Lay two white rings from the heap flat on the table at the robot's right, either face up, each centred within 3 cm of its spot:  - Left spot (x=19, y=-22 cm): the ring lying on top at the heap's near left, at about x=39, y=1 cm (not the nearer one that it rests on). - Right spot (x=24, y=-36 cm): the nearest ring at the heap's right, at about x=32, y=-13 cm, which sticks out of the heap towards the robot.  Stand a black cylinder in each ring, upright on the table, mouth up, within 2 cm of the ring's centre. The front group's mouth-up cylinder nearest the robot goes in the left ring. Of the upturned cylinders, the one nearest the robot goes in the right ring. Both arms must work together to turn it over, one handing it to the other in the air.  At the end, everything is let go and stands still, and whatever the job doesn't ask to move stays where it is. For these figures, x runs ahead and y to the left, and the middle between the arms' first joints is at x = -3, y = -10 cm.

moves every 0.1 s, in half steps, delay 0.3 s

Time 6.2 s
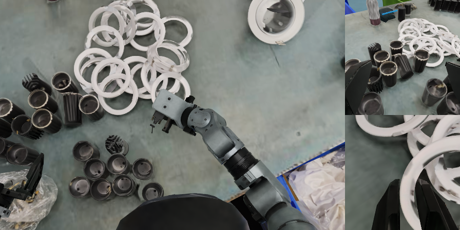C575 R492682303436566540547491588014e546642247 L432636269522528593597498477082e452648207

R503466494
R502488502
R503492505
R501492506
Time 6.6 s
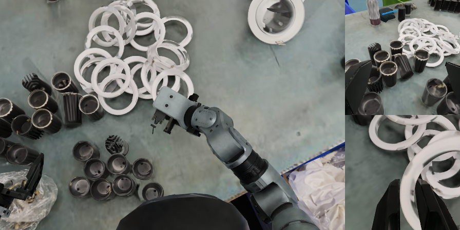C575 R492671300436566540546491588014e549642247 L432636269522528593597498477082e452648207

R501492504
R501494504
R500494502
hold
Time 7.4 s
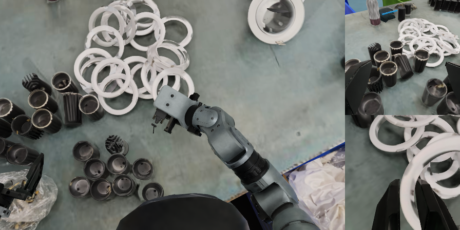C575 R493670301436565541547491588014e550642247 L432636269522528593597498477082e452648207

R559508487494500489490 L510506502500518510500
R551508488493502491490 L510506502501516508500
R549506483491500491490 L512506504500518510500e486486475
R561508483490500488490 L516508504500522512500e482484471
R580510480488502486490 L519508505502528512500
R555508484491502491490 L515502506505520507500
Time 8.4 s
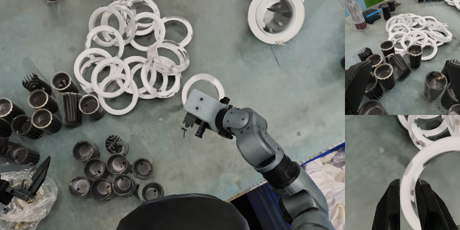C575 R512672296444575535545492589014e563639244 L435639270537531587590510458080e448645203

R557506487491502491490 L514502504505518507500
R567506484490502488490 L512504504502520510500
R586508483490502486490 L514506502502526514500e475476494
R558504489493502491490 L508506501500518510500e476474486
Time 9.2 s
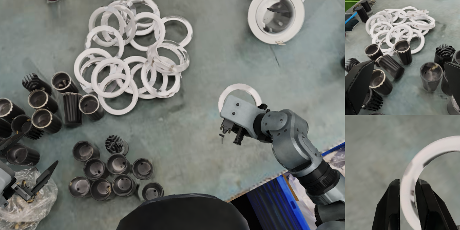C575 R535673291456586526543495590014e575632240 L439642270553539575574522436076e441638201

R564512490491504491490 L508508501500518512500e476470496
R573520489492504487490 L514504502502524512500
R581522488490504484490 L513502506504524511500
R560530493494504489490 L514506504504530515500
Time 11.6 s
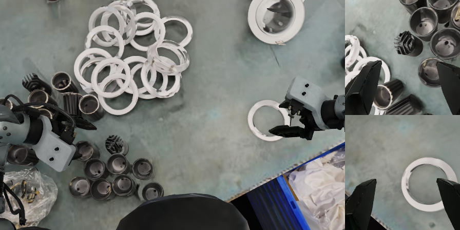C575 R558660290442581512548521585065e584619238 L457655274555584496443533425061e431618233

R510500502 L513516506500538524500
R508500501 L511516506501536522500
R506500501 L511516506501536522500
Re506482499 L513514508502538525500
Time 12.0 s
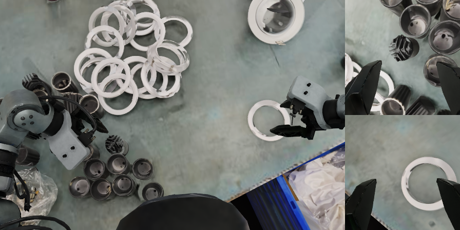C575 R558660290442581512549522584065e585617239 L461658275540590484422524442061e435615241

Re506482499 L507506507501524516500
L505504509502520514500
R496500501 L506504511504520513500
L508502513506524513500
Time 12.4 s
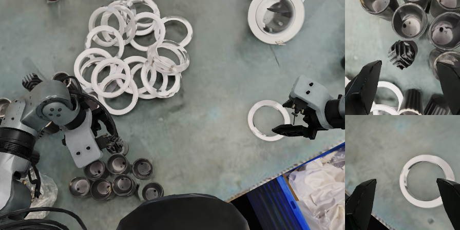C575 R560660290443581513550522584065e585616238 L463660275523594476408513462061e439613248

L508502511504522513500
L508500513504522513500e523480524
L510500514504522513500e525478524
L504500511504516511500
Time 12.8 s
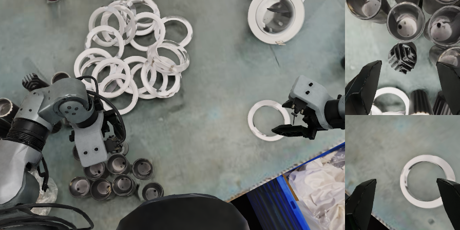C575 R559660290443581513550522584065e585615239 L465662276512596474403505475061e442612251

Re504488499 L503498509503508507500
Re504488499 L500494510
L504490513
L504490513
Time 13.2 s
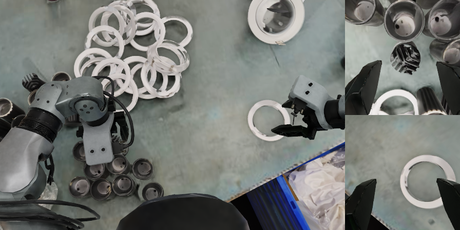C575 R559660290443581513550521584065e585615239 L465664276502596473401499486061e445610254

L504490513
L503492509
L501494506
L501496504
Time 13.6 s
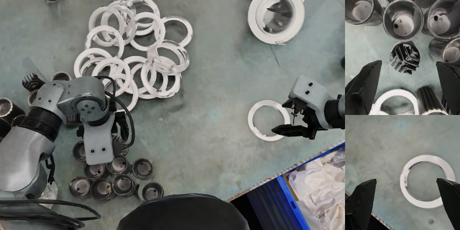C575 R559660290443581513550522584065e586614239 L466663277502596474401498487061e446610255

hold
hold
hold
L502518498
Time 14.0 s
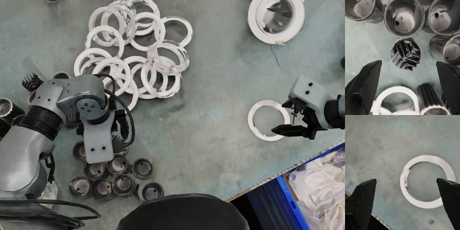C575 R559660290443581513550522584065e586614239 L466662277502597475401499486061e446610255

L503538496
L501554492
L499556492
L499550494e508514503
L499544494e508510503
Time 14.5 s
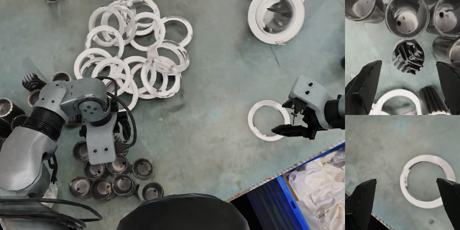C575 R559660290443581513550522584065e586613239 L467668277503597475401499486061e447612255

L493530493
L495516493
L495508495498500502460
L497506495498500502460
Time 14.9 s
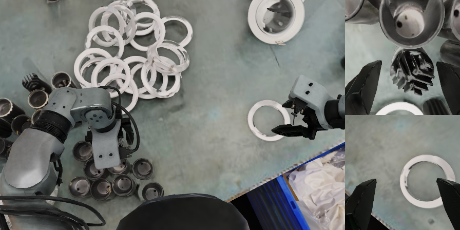C575 R559660290443581513550522584065e586613239 L467675276503597476401500486061e448614255

L497506495498500502460
L497506493498500502461
L497504495498500502461
L497504495498500502461
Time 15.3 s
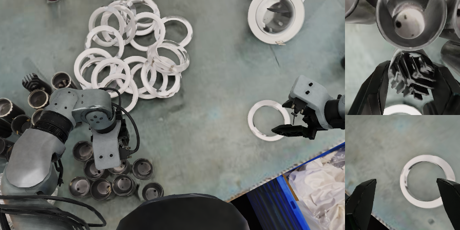C575 R559660290443581513550522584065e586613239 L467675276503597476401500486040e448615255

L498480502498498500490
L503454507
L518450513498484486490
L532460515498474475490
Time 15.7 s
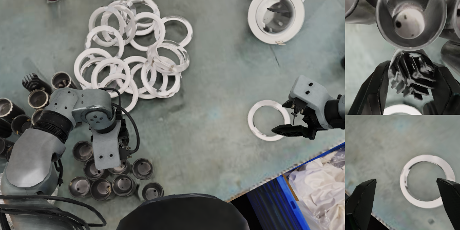C575 R559660290443581513550522584065e586613239 L467675276502597475401499486040e448614255

L534470515494466471490
L536470518495466469490
Re502488498 L536468518495466467490
Re502488498 L537468520493466465490e496492499
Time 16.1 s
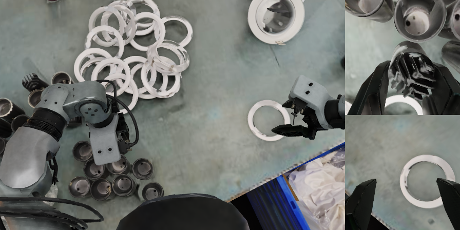C575 R559660290443581513550522584065e586613239 L470668278514595474404508475040e447612255

L537466520493466465490e498494500
L535468520491466464490
R492496501498504510500 L537466520491466464490
R483490503495506519500 L537466522489468464490
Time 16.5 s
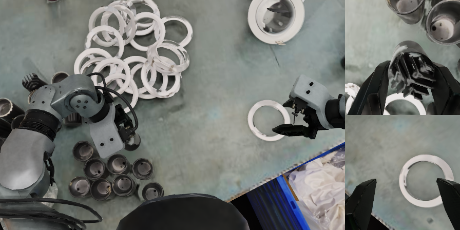C575 R559660290443581513550522584065e586612239 L475664280536590474413522455040e446612254

R473484506491508531500 L537462524489468464490
R469480507488510539500 L537462524489468464490
R467478507488512541500 L537462524489468464490
R466476509487514543500 L537460524489468464490
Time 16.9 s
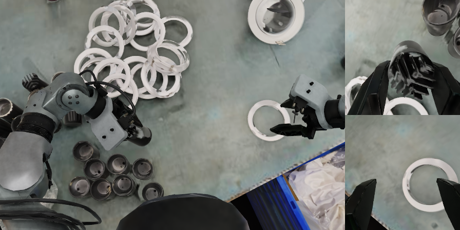C575 R557659290436576512549528582065e585614239 L481660282557579477429533438040e445613254

R466474509487514543500 L537460524488470462490
R466474509487512543500 L537458524488472462490
R466474509487512543505 L537458524488472462490
R464474511487512543505 L537456524486472461490
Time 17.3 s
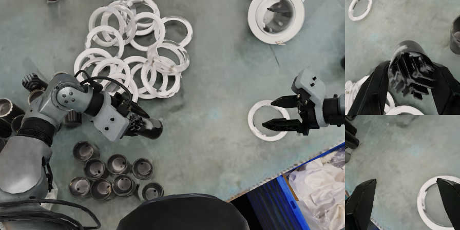C575 R551656292420559513546547575065e583617241 L486656285574565483448538423040e445615252

R466472511487512543500 L535458524486472461490
R466472509489512543500 L534456526484472461490
R466472509489512543500 L533456523484472463490
R464472509489512545500e491514503 L532456525484472463490
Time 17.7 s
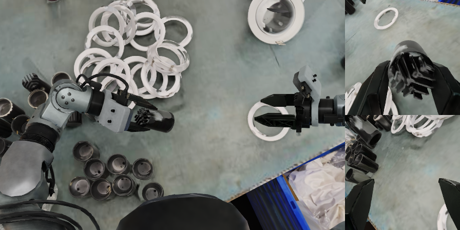C575 R544652293409538516538563568070e581621242 L492652287587548491470538413040e444617251

R466474509487512543500e492514501 L533456523484474463490
R467476507485512542500 L533456523482476461490
R466476509487512543500 L533454523482476461490
R468476509487512543500 L533454523482476461490
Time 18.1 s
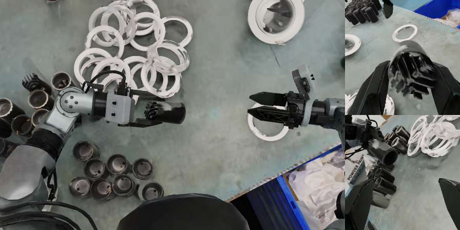C575 R539647295403515521525576560070e579625243 L498647290596529501492532405040e443619250

R468474511487512543500 L533454523480478460490
R468474509487512543500 L531454523480480460490
R470476508488510541500 L529456523479482464490
R475476506490508535500 L523460520483484469490
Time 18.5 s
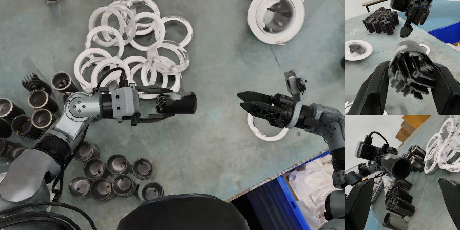C575 R533644296404493528509584553070e576630242 L504642293599510512510519402040e443622249

R477478505494506527500 L520464515486486474490
R486486502495504517500 L513472510493492481490
R486488500496502516500 L509472509494494485490
R486488502496502516500 L509474509494494485490
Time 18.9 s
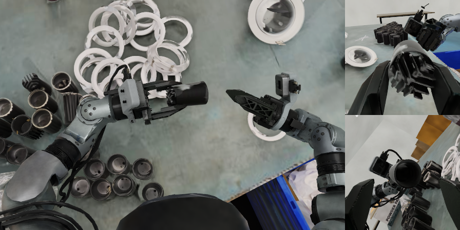C575 R528641298410475536495588547070e573634241 L508638296598496522522504403040e444624249

R482486501495502517500 L511474510493494483490
R484486500495502517500 L511472510493494483490
R484486500497502518500 L511472510493494483490
R486488500498500514500 L509474509494494485490
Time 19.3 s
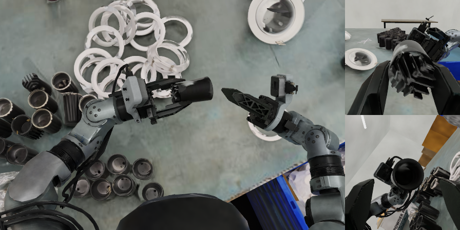C575 R527640299413469539489589545070e571636240 L510637297596491525525497403040e445625249

R490492498499500508500 L505480507498496490490
R492494497 L501482504501498494490
R492494497 L499484504503498494490
R492494497 L500484502503498494490
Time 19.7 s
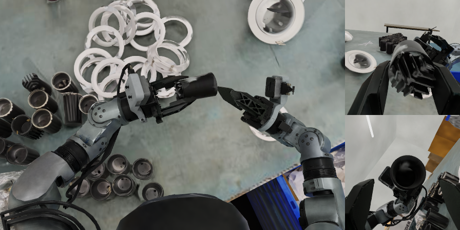C575 R525639299417464542483589543070e569638239 L511635298595486529528491404040e446626249

R492494497 L499486504
R492496497 L500490500
R494500497 L500494502
R496502497
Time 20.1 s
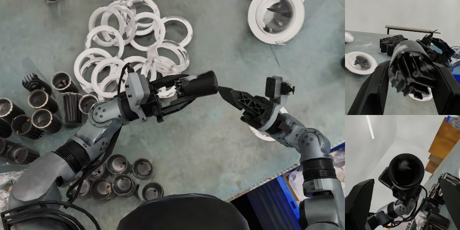C575 R525638299417463542483588543070e569638239 L512634298594485530528490405040e446626249

hold
hold
hold
R485490508
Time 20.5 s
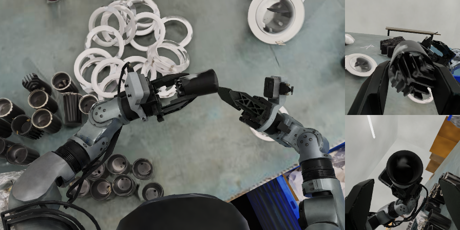C575 R524638299417463541482588543070e569638239 L512633299594484530528491405040e446626249

R470482513
R456478520500498500493
R456476522500498500493
R460480520
R465484517
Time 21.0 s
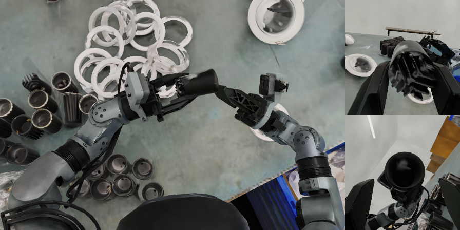C575 R520636301417463541481588543067e567639241 L512633299594484530528491405040e446626249

R480490509
R491496505
R498498502500500498460
R498498502500500498460
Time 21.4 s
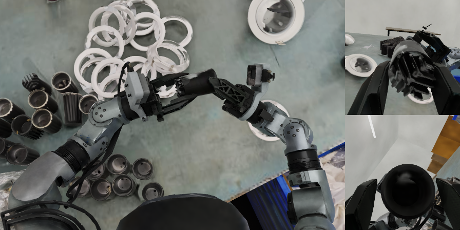C575 R514633304417462541481588543063e564639243 L512633299594484530528491405040e446626249

R498498500502500500460
R498498500502500500460
R498498500502500500460
R498500500500500500460
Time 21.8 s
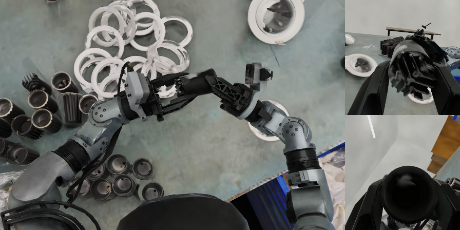C575 R514633304417463541481588543046e564639243 L511633299594484530529491405040e446626249

L500500498500502500519
L500500498500502500519
L500502500500500500516
L498506500
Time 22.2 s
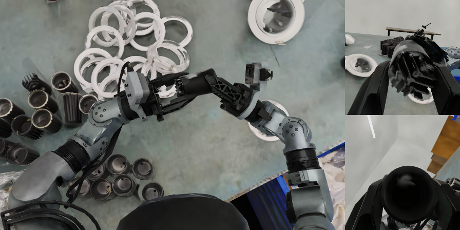C575 R514633304417463541482588543046e564639243 L511633299594484530529491405042e446626249

L498506500
L498506500
L498504500
L471508491
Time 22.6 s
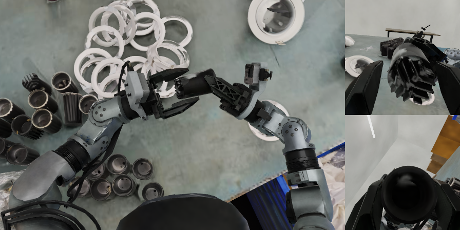C575 R513633304417463541482588543046e564639243 L512632299594483529528491405058e445625248

L444510481
R521502505503500494490 L437518486492496511495
R541504510504500488490 L448520498484492522495
R551512512508500475490 L458534508477490531492
R549520508510500463490 L464546513475488532494
R546528501511500457490 L465552517474488534492
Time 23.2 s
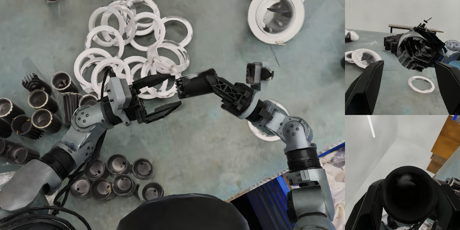C575 R516633305416465540484588544046e566638244 L501636297594491533533490406054e440623245

R545530497511500455490 L463554518474486536494
R543532497513500455490 L463554518474486536492
R543534495513500455490 L461556518474486536494
R543536495513500455490 L460556520474486536491
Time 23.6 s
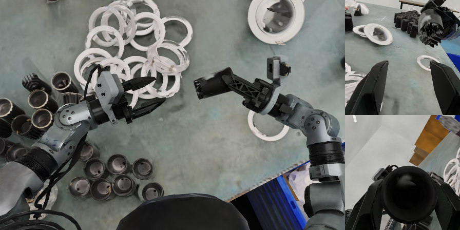C575 R525637305409483538505587549046e571632245 L494643301590515541543484411044e437617243

R546536493513502453490 L456556522474484536494e505492509
R546536493515502454490 L454556523474482538495e506494511
R544534493515502454490 L456552523476484537500
R545534497515502454490 L456550525476484537500
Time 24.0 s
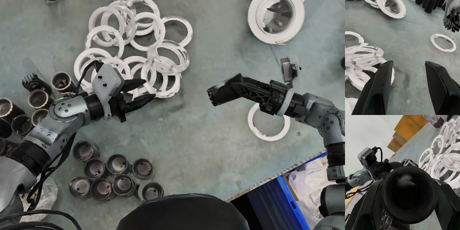C575 R532643304407505537527579556046e576628244 L488652304581540544554482418033e437613245

R547534495516502452490 L452550525476484537500
R547536495516502452490 L450554523474482538500
R547536495516502452490e513492480 L446554522475482541500
R547534497516502452490e511494479 L444554522475482541500
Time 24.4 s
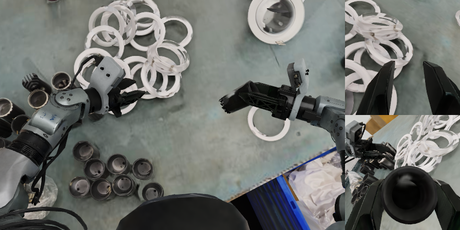C575 R539650302411527537546564562046e580625240 L482660308566562542564483425031e440612249

R553530500518504452490 L440552521475482541500
R553530500518502452490 L453534515484486528500
R554528502518502452490 L467514507494492515500
R550524504517502454490 L479502503499496506500
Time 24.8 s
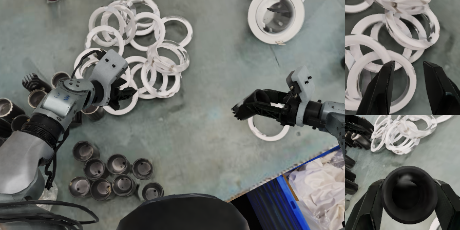C575 R545657299421548539560545566046e582623237 L476669312547580537573488433031e445612254

R546524501514502460490 L492498501
R540520500513502466490 L492498501
R532510503510504477490 L492498501
R528506504507504481490 L494498501
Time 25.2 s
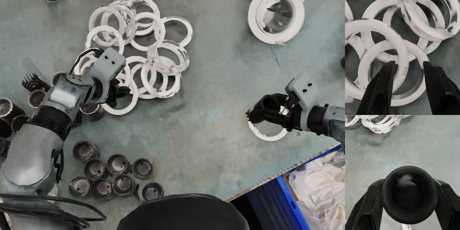C575 R552662298435562543568523570046e584622234 L472671313541584536576490436031e449612256

R527504506507504481490 L496498501
R532508505507502479490
R530510503507502481490
R530508503507502481490
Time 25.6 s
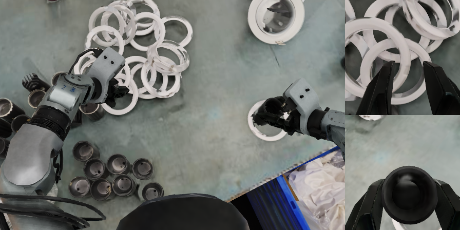C575 R554664298441567545570514571046e585621232 L471671313540584536577491436031e448612256

R530506503507504481490
R528504504505504483490
R523502506504502488490
R521500505503502492490
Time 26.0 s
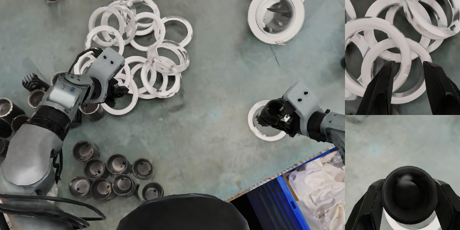C575 R557666297447570547570506571046e586620231 L471671313540584536576491436031e448612256

R519498507503504494490
R517496507503504494490
R517498505503504494490
R516498504
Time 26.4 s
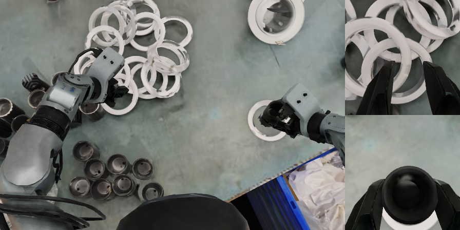C575 R557667297448571547570503571046e586620231 L471671313540584536577491436031e448612256

R511496506
R507496505
R504498503
hold
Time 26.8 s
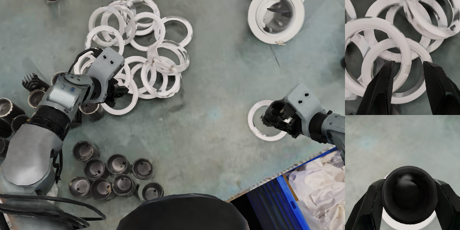C575 R559667298450572548571502571046e586620231 L471671313540584536577491436031e448612256

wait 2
R500510500 L504510503500504500500
R500520500 L505520505500508500500
R498528498 L505528509500508500500
R497534495 L501530506500506500500
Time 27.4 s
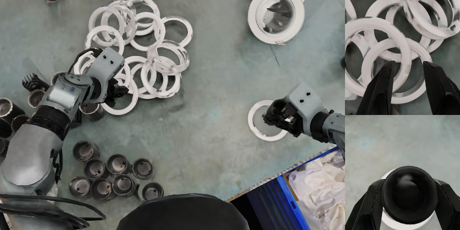C575 R560667298451572549571501570046e586620231 L472671313541584535576490436031e450612257

R496532497 L497528504
R494530499 L496526501
R494520497 L498518500
R493512495 L498510500
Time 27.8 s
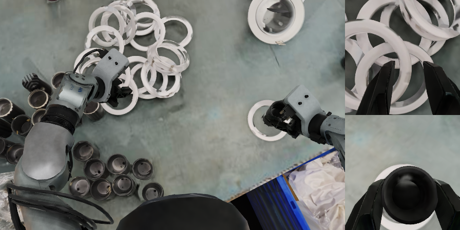C575 R561671298452572550572500570046e585622231 L473676314542584534573490433031e453615258

R493506495498498502517 L496504499500500500469
R493506495498498502517 L500506498500502500469
R493506495498498502514 L501506496500502500484
R493506495 L503506496498502502489
